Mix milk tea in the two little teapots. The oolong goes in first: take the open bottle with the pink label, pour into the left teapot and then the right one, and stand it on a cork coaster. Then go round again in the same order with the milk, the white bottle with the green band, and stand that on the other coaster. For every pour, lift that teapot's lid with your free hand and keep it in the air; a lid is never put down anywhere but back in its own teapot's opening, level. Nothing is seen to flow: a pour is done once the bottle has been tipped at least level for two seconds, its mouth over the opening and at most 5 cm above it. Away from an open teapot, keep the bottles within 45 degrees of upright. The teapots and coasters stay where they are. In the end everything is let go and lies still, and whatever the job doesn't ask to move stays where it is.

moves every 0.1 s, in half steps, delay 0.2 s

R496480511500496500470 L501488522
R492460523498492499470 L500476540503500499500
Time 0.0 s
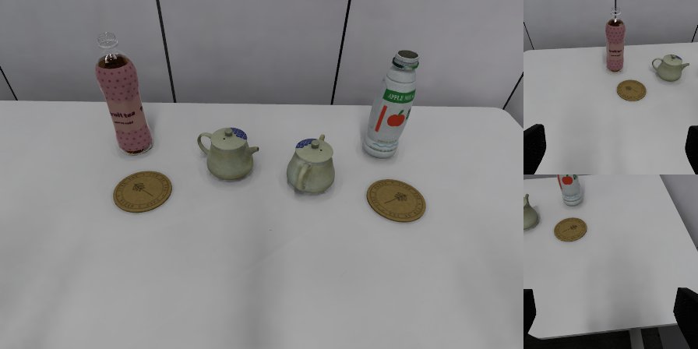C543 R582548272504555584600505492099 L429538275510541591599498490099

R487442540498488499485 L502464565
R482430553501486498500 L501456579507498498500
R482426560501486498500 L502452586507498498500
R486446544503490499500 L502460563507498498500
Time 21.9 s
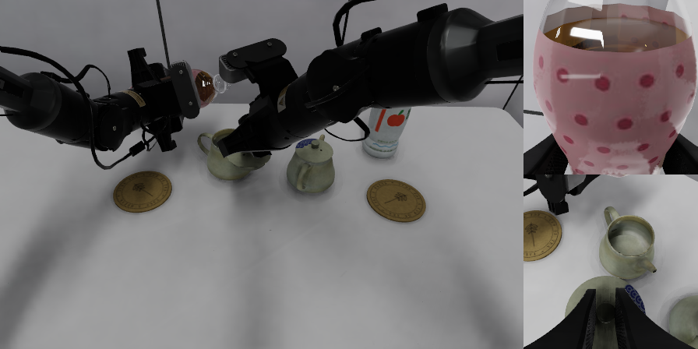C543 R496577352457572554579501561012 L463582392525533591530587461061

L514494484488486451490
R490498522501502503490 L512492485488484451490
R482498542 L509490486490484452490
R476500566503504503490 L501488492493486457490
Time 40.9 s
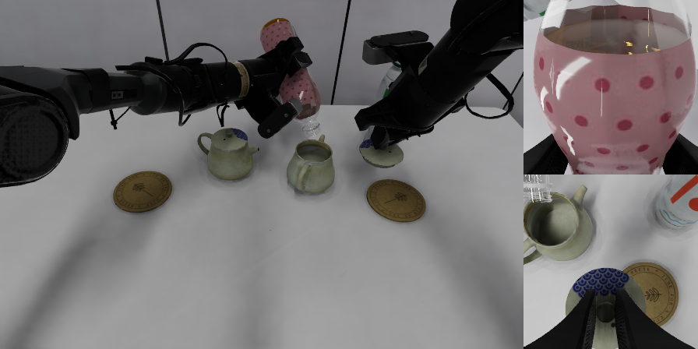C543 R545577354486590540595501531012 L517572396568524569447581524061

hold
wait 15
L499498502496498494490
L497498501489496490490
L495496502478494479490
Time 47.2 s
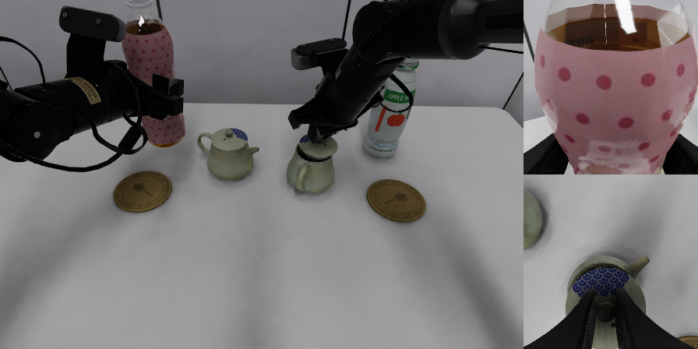C543 R524586369481590540591501542012 L465563368536529589593499462061

L460552481501488503490
L464560482500490504490
L466566483500490504490
L471564485498492506490
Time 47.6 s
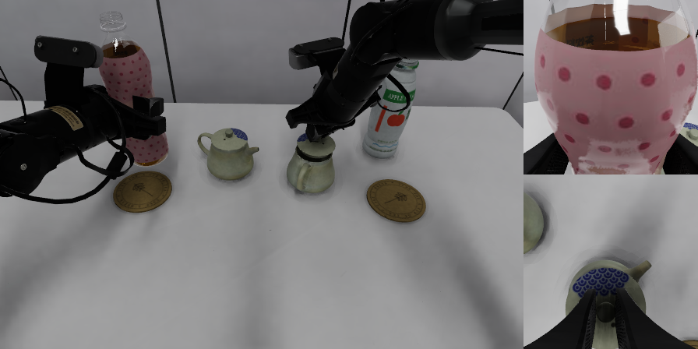C543 R523586369481589541591500542012 L457569363527528592596497472061

R500504500 L481560489498494506490
R500506500498500499490 L489552494500498506490
R500508500 L493548495
R501508498 L496542494
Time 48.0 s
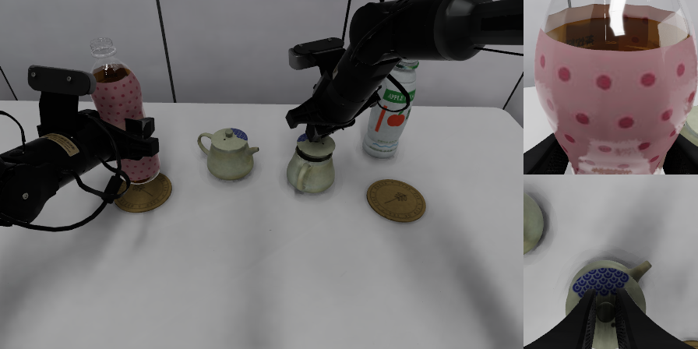C543 R523586369481589541591500542012 L453576361523529593597496477061

R501508496 L496540492
R501510498 L496538492
R501512498 L496540492
R501514496496500499490 L496538492
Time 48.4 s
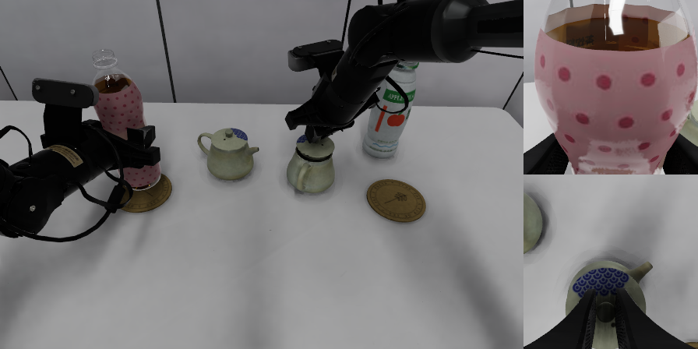C543 R523587370481589541591500542012 L452580362522529593597497478061

R501516496 L496538492
R501518496 L496538492
R501512496 L496532492
R501506496 L496528492
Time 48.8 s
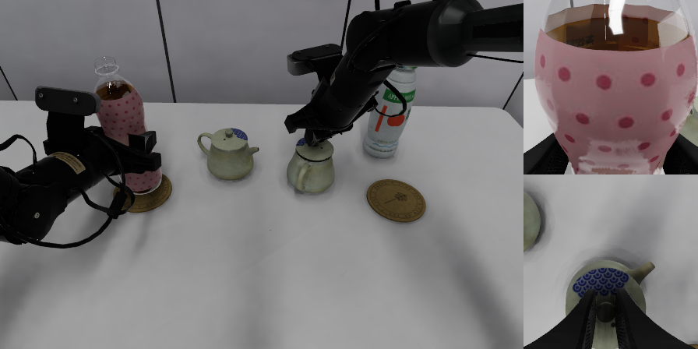C543 R523589370481590540591500542012 L452582362522528593597497478061

R501502496 L497524490
R501504496 L499524491
R501504496 L499524491
R501504496 L499524491498502506490
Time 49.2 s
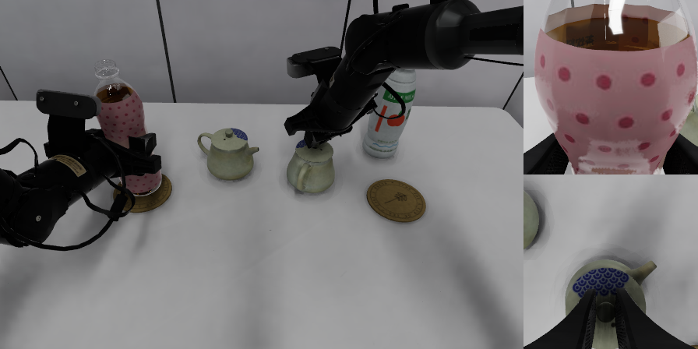C543 R523590370481590540591500542012 L452583362522528593598497478061

R501504496 L499522491
R501502496 L500514496
L499510497
L499510497
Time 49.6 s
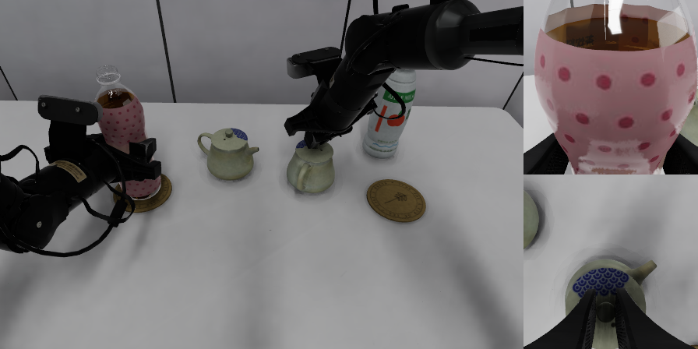C543 R523590370481590540591500542012 L452585361522528593597498478061

L499508497
L501508496
L501508498
L499508497
L499506497
L501506498
L501506498
L499506497
L499506497
L501506498
L501506498
L499506497
L499504497
L499504497
L501504498
R502502501498500499540 L501504498498500499538
R500502500498500499540 L499504497498500499538
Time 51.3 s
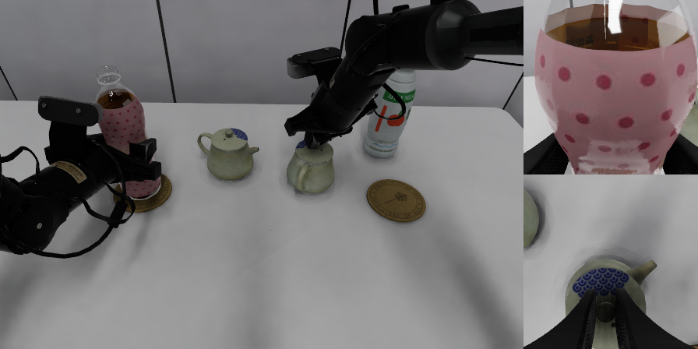C543 R523590370481590540591501542012 L452585361522528593597499477061

R500500500500500500540 L498504499498500499529
R498498506501500503540 L499504497499500502510
R498498506502500501540 L501504498
R498498506502500501525 L501504498
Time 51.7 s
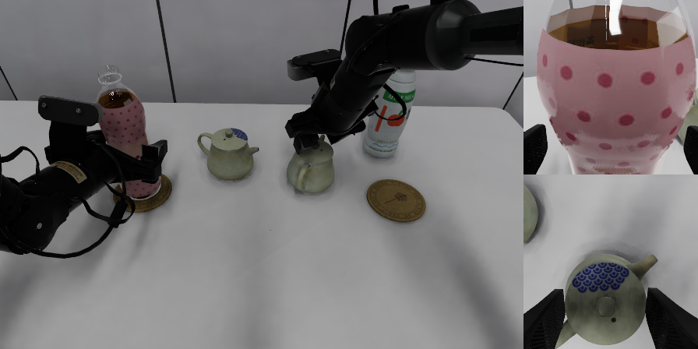C543 R524590369482591538591501542057 L452585361522528593597499477097

R500498506502500501508
R498496506
R498498506
hold
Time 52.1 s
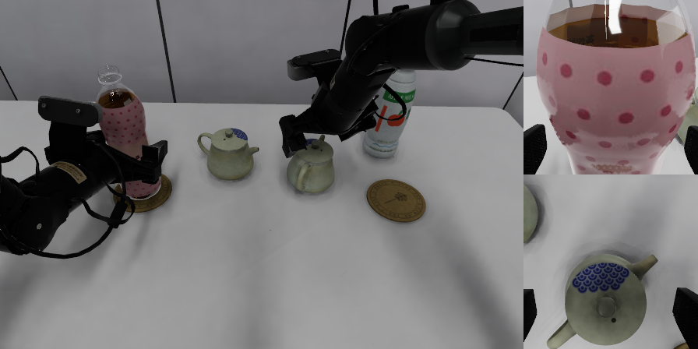C543 R524590369482591538591501542098 L452585361522528593597499477098

R501478503504500501500
R502456501508500503500
R516436487512502507500 L495492483496500500500
R530424471518504509500 L490482464491500501500
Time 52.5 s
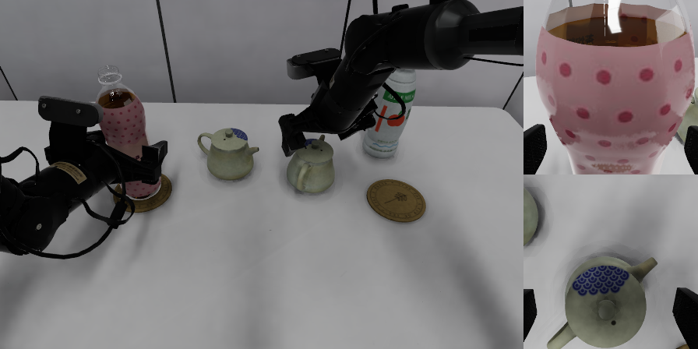C543 R523590369482590539591501542098 L452585361522528593597499477098

R528440472516502508500 L491482467493500502500
R536468471519504507500 L489472455487500501500
R545492465519506507500 L486466441482500504500
R548502462519508507500 L483466436479500505500
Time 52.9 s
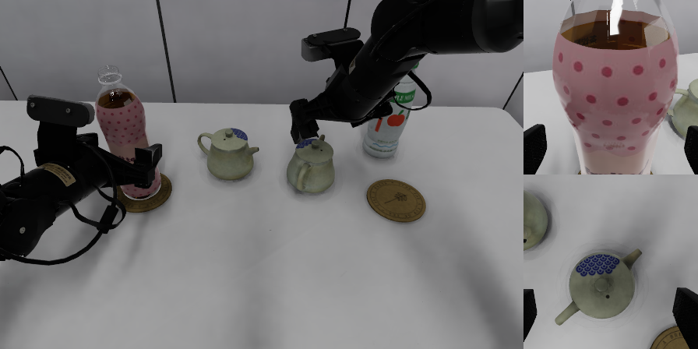C543 R527580365479586546591501541098 L451583356522531592597499477098

R558506475527512512500 L486458446475500505500
R567506486536514513500 L491452456470500506500
R567502497539516515500 L499438480475500505500
R559496503538514514500 L507424505482502504500
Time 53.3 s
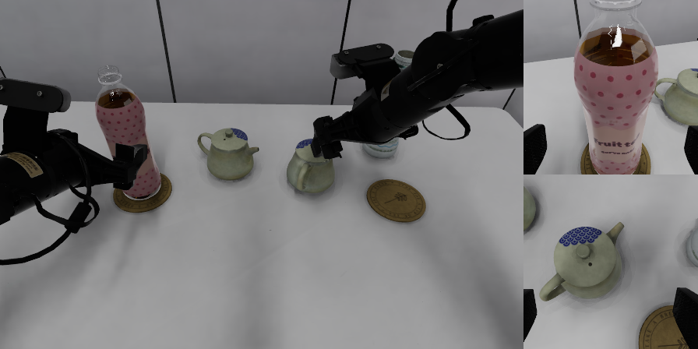C543 R535583359477580556593501537098 L449576347521542588597499477098

R549490505534512511500 L513420518487502501500
R547484507533512508500 L516414521491504501500
R547480505533512508500 L518414521493504502500
R548480503531512507500 L518410521493504502500
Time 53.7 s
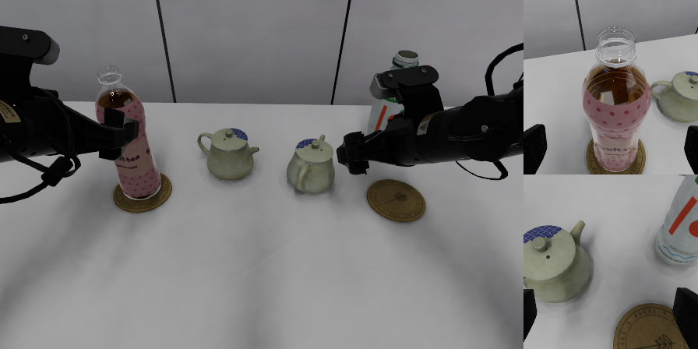C543 R544584359477568569595501530098 L448566346520551584597499477098

R533482502523508506500 L514432514
R531478503523508506500 L518432515495504502500
R535478502526510505500 L523428519493504502500
R542478501528510506500 L529416526493506502500
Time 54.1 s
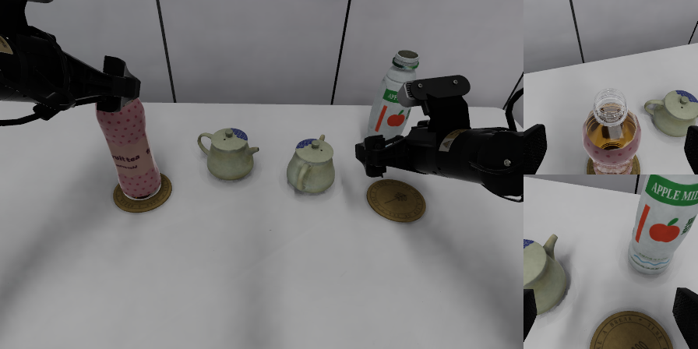C543 R551583359480555581597501523098 L451553351521555581597500475098

R532484501521508506500 L521440518493504502500
R530486517519508505500 L530454524490506503500
R528486534520508503500 L542458531484508503500
R532484542522510504500 L548452537483508505500
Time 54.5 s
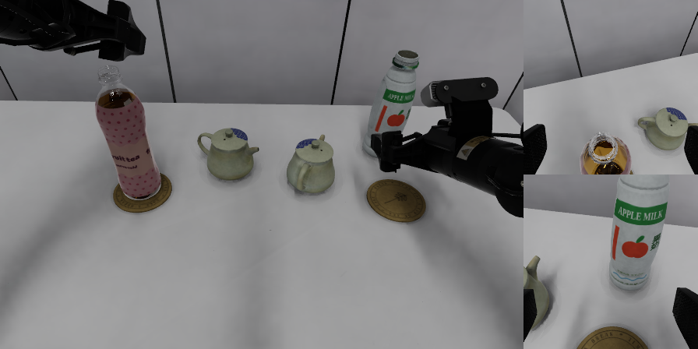C543 R557580360483544588598501519098 L454542355522556580596500473098

R525482548520508503500 L557462541483510506500
R519484547516506504500 L564478545481512506500
R514488542512504502500 L561492542480510508500
R510492525508502501500 L561512537480510508500
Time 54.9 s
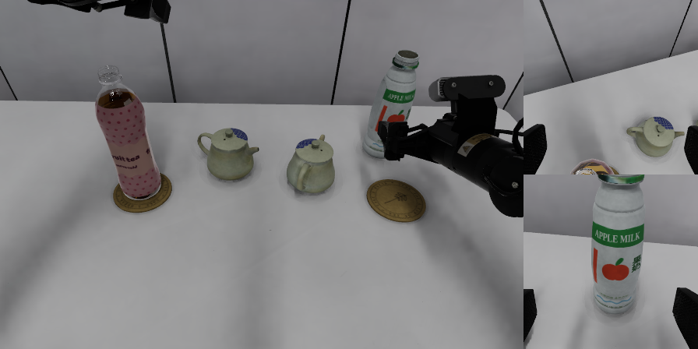C543 R561578367486533593599501514098 L462535363525563574595500469098

R507494511 L565526533480512508500
R503496503 L567536533480512508500
R501496503 L559550526482510508500
L553560518485510507500
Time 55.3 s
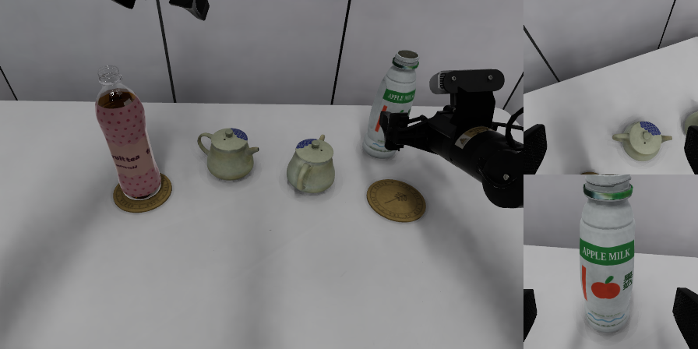C543 R563577371488530595599501513098 L472538371526571565593500463098

L550566514487508506500
L533542508492506504500
L526544503495504502500
L521552501497504503500
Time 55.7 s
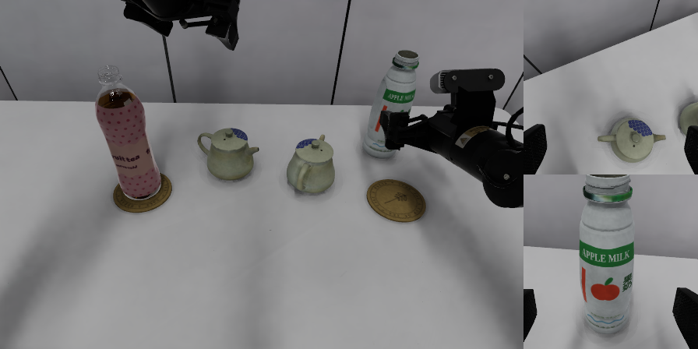C543 R563577371488529595599501513098 L481550375526578557591500459098

L525566503497504501500
L521554501
L516554497497504501500
L513550494
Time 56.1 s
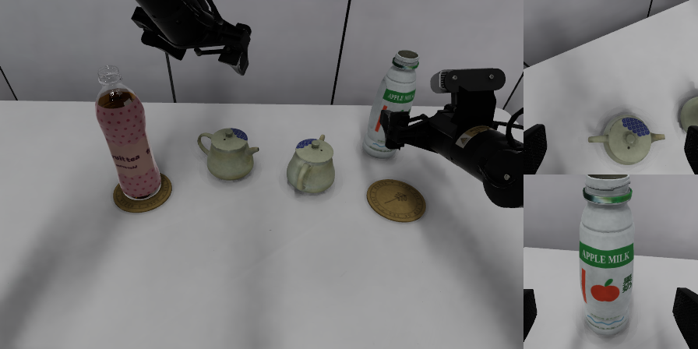C543 R563577371487529595599501513098 L483558375526579555590500457098

L513548494500502500500
L515546495498502499500
L512536496
L510528495
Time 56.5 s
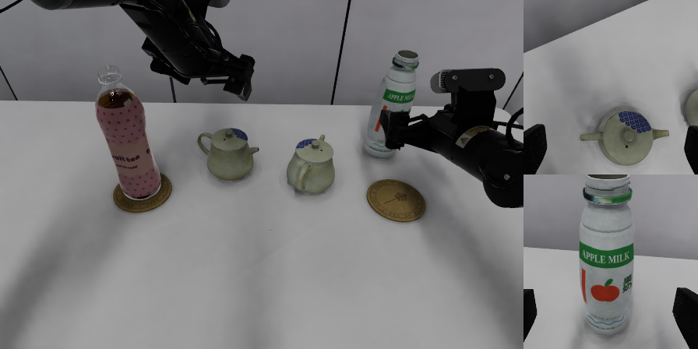C543 R563577371487529595599501513098 L485569374526581553590500456098

L508520495500502500500
L510516495
L510516495
L508516495
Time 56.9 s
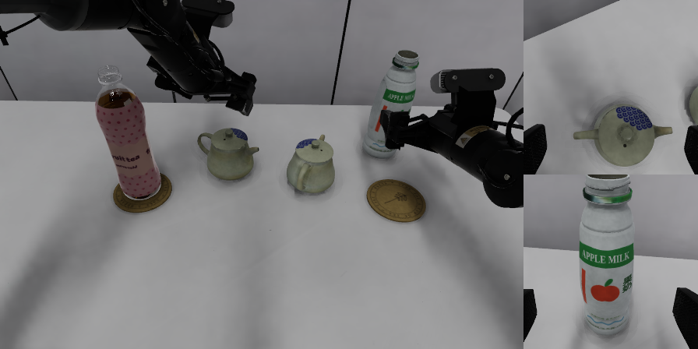C543 R563577371487529595599501513098 L485574374526581552590500455098

L508516495
L508514495
L508508496
L506502496
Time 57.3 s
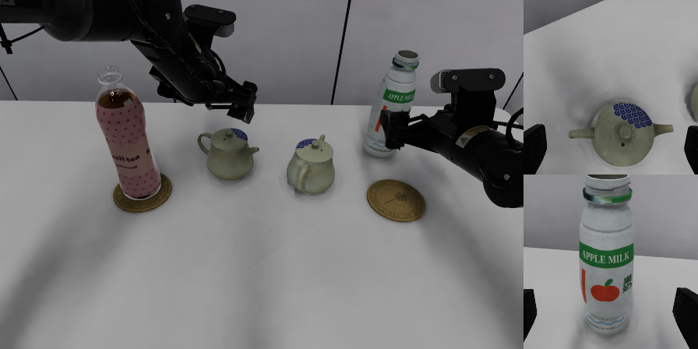C543 R563577371487529595599501513098 L486577373526581552589500455098

L505498498
L505498498
L505496498
L505496498
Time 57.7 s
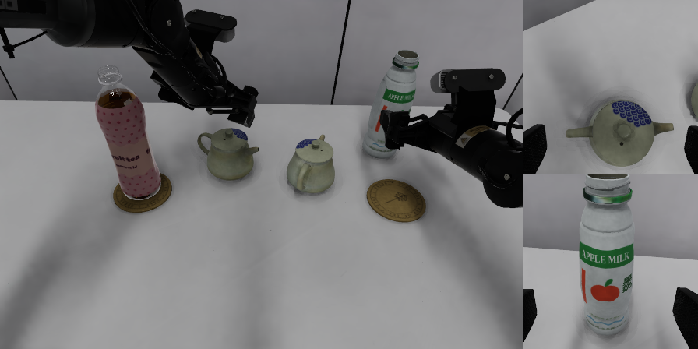C543 R563577371487529595599501513098 L486578373526581552589500455098

L504496500
L503496499
hold
hold
hold
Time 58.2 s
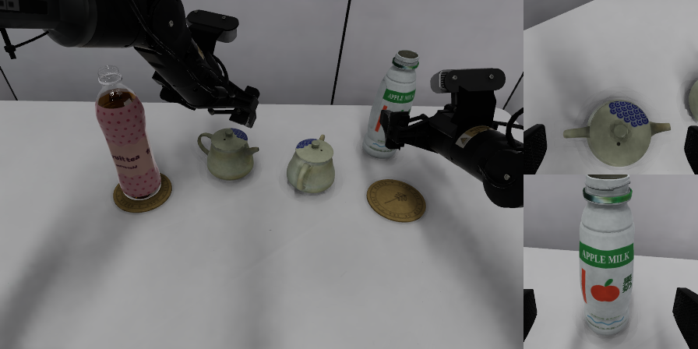C543 R563577371487529595599501513098 L486578373527581552589500455098

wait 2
R497510518 L507514509497500501460
R497518537 L515528518495500502460
R494528557 L515538516492502504460
R493532564 L510542508492502504469
R493534559 L503536503492500504482
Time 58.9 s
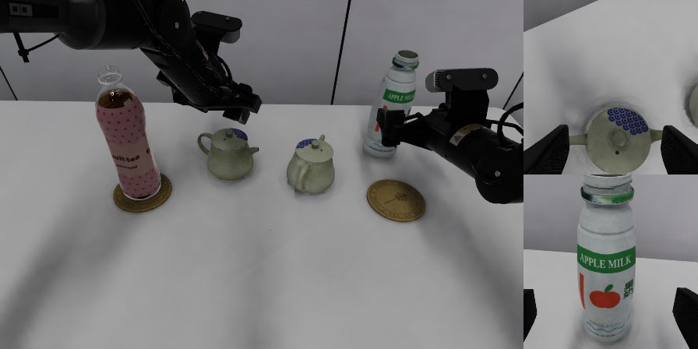C543 R562578375487528595599501513098 L488580374527581552589500455058

R494528538 L501524503495500502495
R495524530 L501518503
R496520528 L502514501
R496518528 L502514501
